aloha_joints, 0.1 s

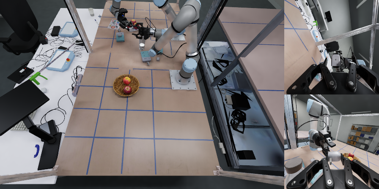R joints 93 -46 52 -22 -35 183, 541 12 305, -60 78 -17, 76 62 18, 46. L joints -118 -114 -128 59 104 -75, 522 27 307, 97 -23 -6, -1 -28 96, 68. Camera 445 1128 1024, -3 -49 -87, -100 -1 4
[-2.053, -1.982, -2.236, 1.037, 1.813, -1.303, 0.77, 1.625, -0.806, 0.916, -0.387, -0.608, 3.185, 0.53]

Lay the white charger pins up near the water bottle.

[-2.067, -1.977, -2.268, 1.065, 1.818, -1.301, 0.78, 1.602, -0.794, 0.921, -0.402, -0.636, 3.161, 0.07]
